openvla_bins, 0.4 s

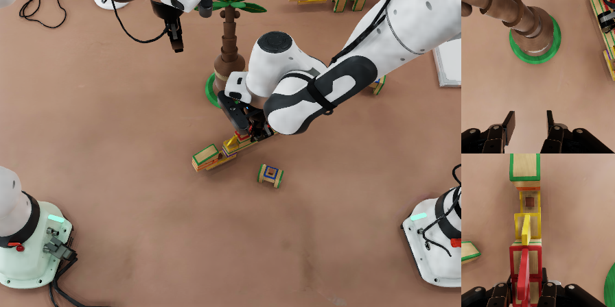R 57 -55 1094, -11 49 86, -51 -77 38, 32. L -134 -280 980, 2 40 92, 20 90 -40, 42. Camera 1048, -2 -40 -92

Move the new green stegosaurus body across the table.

128 127 128 129 129 128 0 127 127 128 128 128 128 120
